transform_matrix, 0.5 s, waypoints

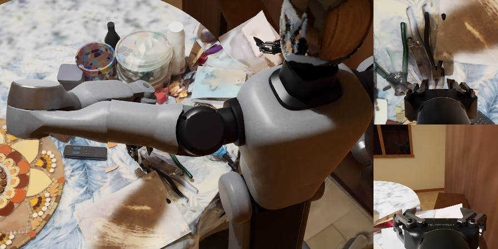R 544 -211 161, 95 17 -26, 17 -99 -1, 102. L 259 309 42, 1 0 -100, -33 94 0, 43. Camera -546 420 1363, 55 -17 -82, -30 -95 0
right matrix: 0.254 0.168 0.953 0.544 0.030 -0.986 0.166 -0.211 0.967 -0.014 -0.255 0.161; gripper: 0.102
left matrix: -0.944 -0.330 0.010 0.259 -0.330 0.944 0.001 0.309 -0.010 -0.002 -1.000 0.042; gripper: 0.043

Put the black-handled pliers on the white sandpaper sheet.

left matrix: -0.944 -0.329 0.006 0.255 -0.329 0.944 0.002 0.310 -0.007 0.000 -1.000 0.021; gripper: 0.000
